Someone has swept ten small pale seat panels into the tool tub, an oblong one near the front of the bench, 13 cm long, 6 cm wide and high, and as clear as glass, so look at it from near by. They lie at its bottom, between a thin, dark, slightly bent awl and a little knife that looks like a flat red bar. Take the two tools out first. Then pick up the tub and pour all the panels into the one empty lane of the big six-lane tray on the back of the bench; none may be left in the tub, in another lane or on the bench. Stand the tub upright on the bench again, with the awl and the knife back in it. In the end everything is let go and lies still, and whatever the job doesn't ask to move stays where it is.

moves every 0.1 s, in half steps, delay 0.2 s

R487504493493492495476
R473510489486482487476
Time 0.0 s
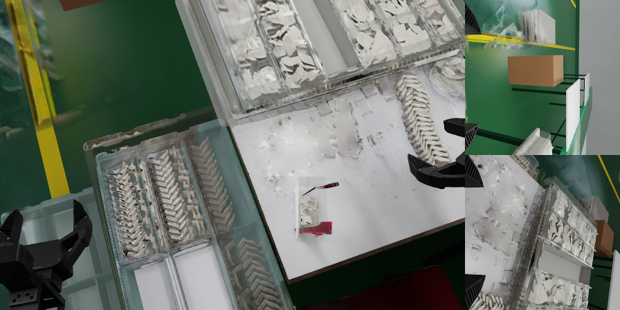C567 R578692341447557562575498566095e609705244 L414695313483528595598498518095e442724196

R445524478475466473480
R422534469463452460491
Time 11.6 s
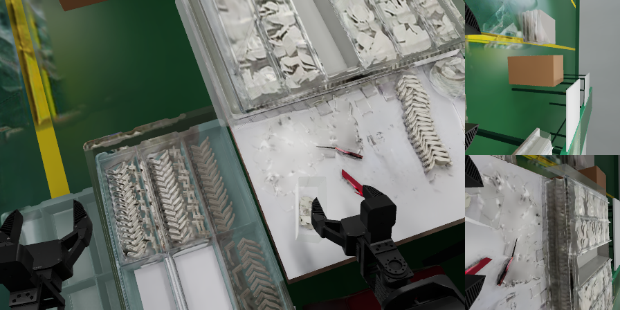C567 R545722327480550584597500523095e577715203 L414695313484528595598498518095e442724196

R463512478485528496500e473522547
R476506485492516497500e483512530
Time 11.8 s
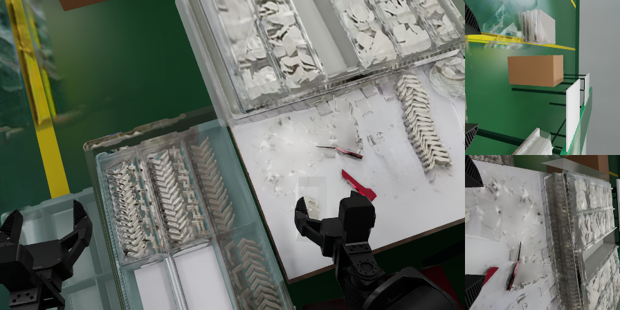C567 R540723326491553584599501510095e574718208 L414695313484528595598498518095e442724196

R488500499
hold
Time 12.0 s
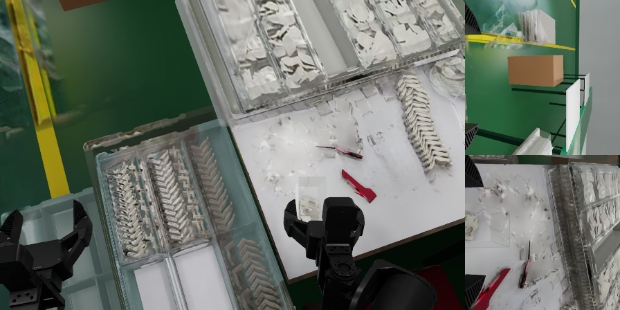C567 R537725323499557582600500501095e572719211 L414695313484528595598498518095e442724196

hold
hold
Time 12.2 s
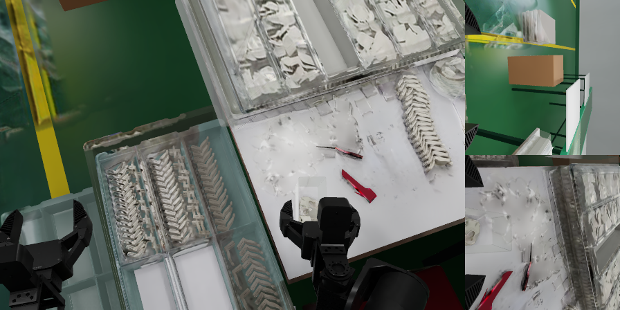C567 R536725323499558582600500501095e571720212 L414695313484528595598498518095e442724196

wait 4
R499518490500504498500
R498536480500508498500
R493550471496506500500e559476471
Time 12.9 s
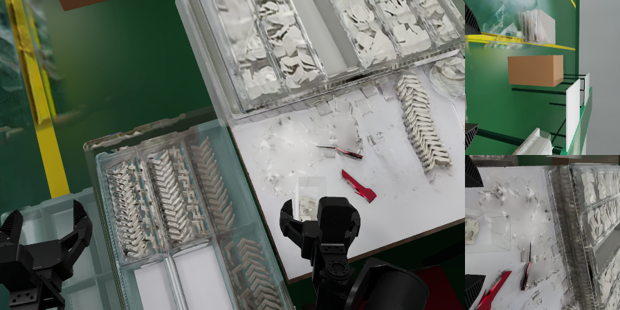C567 R536725323501557582600500499095e572719211 L414695313484528595598498518095e442724196

R495546472496506500500e556478483
R498528484
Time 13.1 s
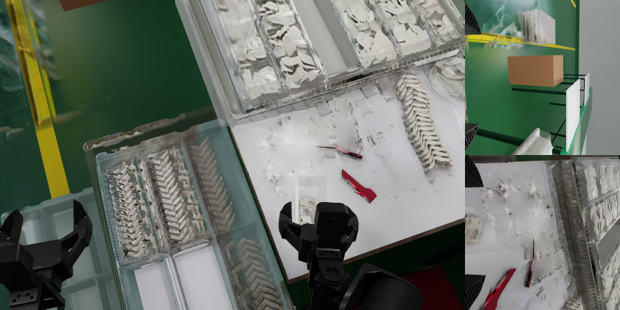C567 R536728322503556583600500496095e576717209 L414695313484528595598498518095e442724196

R497512490
hold
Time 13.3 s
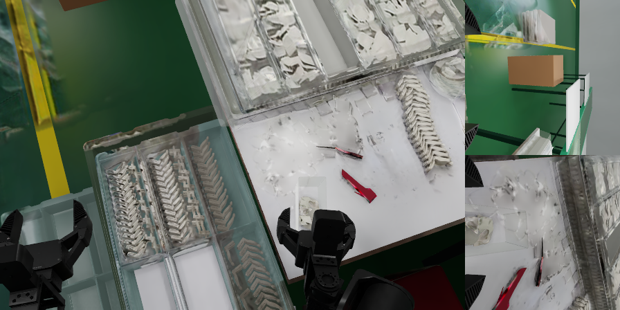C567 R536732320505557582600500494095e581716208 L414695313484528595598498518095e442724196

hold
R502504498500500500460
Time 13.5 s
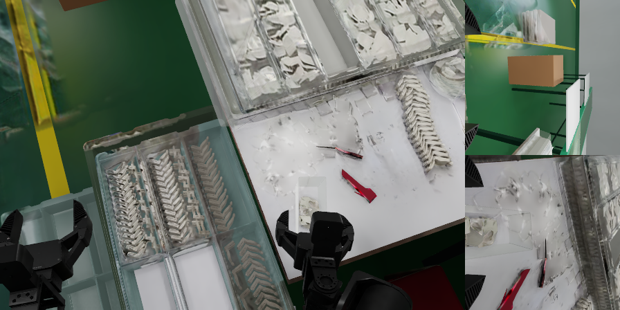C567 R536732319505557582600500494095e581716207 L414695313484528595598498518095e442724196

R502506496500500500460
R500506496500500500460e525494507
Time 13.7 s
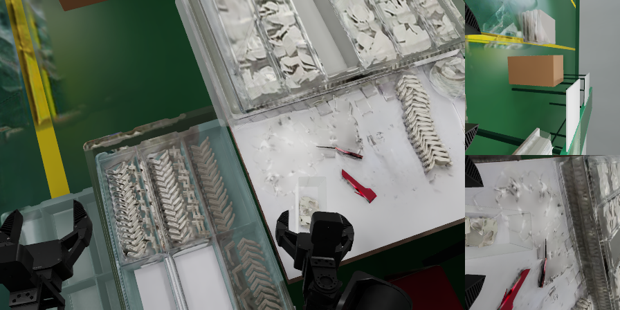C567 R536732319505557582600500494093e581715207 L414695313484528595598498518095e442724196

R500504498500500500467e521496512
R500502500500498500482
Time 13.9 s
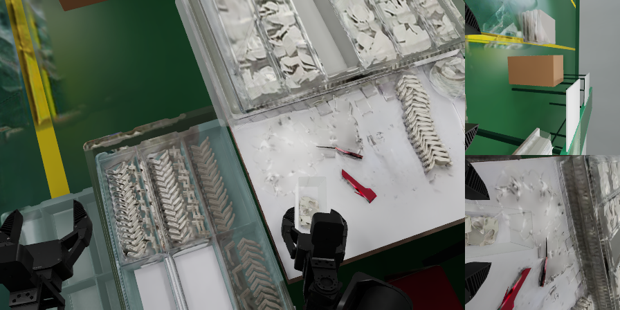C567 R536733319505557582600500494065e583715207 L414695313484528595598498518095e442724196

R500502500500500500485
R500502500500500500485
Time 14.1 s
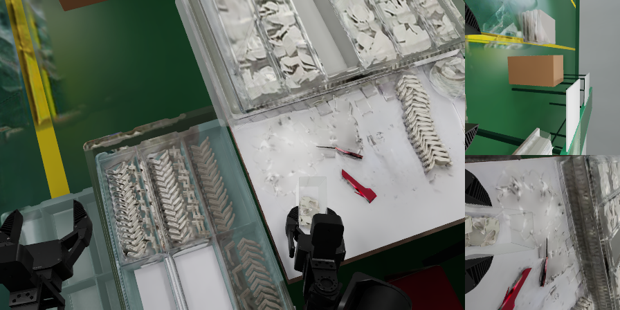C567 R536733319505557582600500494056e585715208 L414695313484528595598498518095e442724196

R500502500498500500485
R503488508502490498490
R504476516505482493490
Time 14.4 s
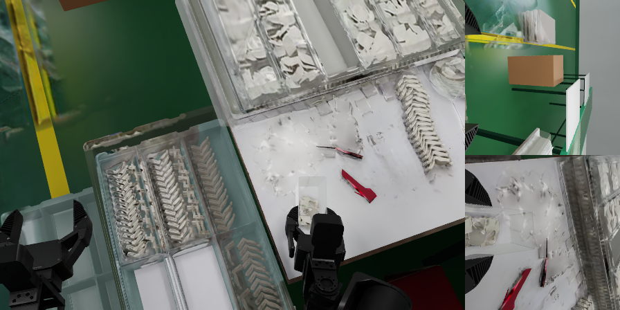C567 R536733319505557582600500494056e585715208 L414695313484528595598498518095e442724196

R517442542512464484490
R522412564516446478490e615466605
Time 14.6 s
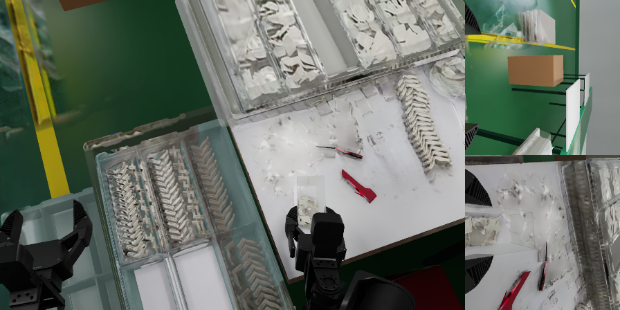C567 R536732319502557582600499499056e587714210 L414695313484528595598498518095e442724196

R545388595526440467490e647428634
R553384611529436458490
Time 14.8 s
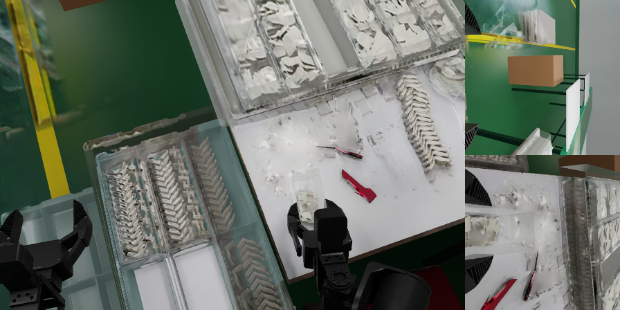C567 R536728323490556582598493517056e596712217 L414695313484528595598498518095e442724196

R560396616529440454490
R562404620531446452490
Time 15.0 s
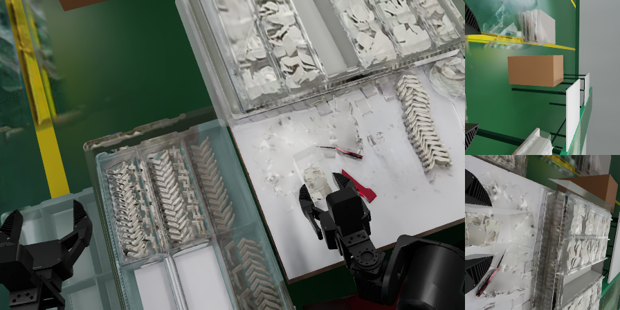C567 R539717332475550583590480539056e611703230 L414695313484528595598498518095e442724196

R562426618528450446490
R562436620529454442490
